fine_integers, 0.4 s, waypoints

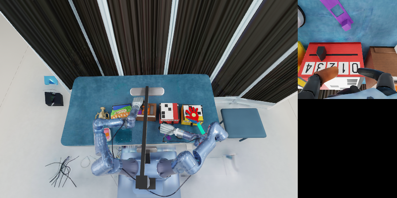R 323 -139 122, 57 -3 -82, 4 100 0, 32, tips 3 100 113, -8 128 135, -13 79 74, -29 84 66, -47 88 59. L 484 32 147, -15 -48 -86, 99 -6 -14, 15, tips -3 104 107, 14 122 133, 23 76 91, 36 81 75, 55 88 71. Camera -86 -26 1383, 46 1 -89, -1 -100 -2
32270,-13936,12201,482,25318,-221,3158,255,10008,11288,-848,12751,13522,-1286,7852,7386,-2887,8427,6568,-4653,8766,5884,48386,3242,14709,20098,19699,-6785,1466,-320,10421,10743,1440,12180,13257,2283,7594,9142,3640,8141,7546,5479,8755,7147

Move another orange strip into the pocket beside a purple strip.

32269,-13936,12199,483,25319,-224,3633,263,10043,11221,-845,12668,13501,-1286,7852,7386,-2887,8427,6568,-4653,8766,5884,48661,3301,14776,20109,19663,-6664,0,-313,10407,10778,1439,12164,13252,2283,7595,9141,3641,8141,7548,5479,8756,7147
